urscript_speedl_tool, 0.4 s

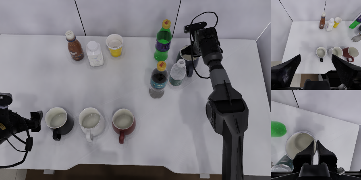R 255 857 544, 14 94 32, 97 -19 15, 8. L -330 683 222, 1 80 60, 100 0 -2, 99. Camera 947, 0 92 40, 100 0 0

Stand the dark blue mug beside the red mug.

speedl(in_tool([0.000, 0.003, 0.002, 0.00, 0.00, 0.01]), a=5) # right
rq_move(255) # right
speedl(in_tool([0.000, 0.000, 0.000, 0.00, 0.00, 0.00]), a=5) # left
rq_move(0) # left
